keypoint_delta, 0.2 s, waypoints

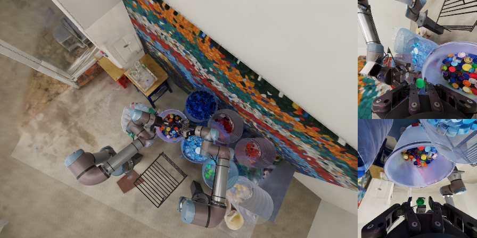R -23 1224 58, -86 47 21, -24 0 -97, 52. L -45 1219 60, 79 58 -20, -56 82 14, 24. Camera 1569, 0 100 9, 100 0 0

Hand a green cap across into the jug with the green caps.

R494504499501500499501500508 L501500499512481497486520503
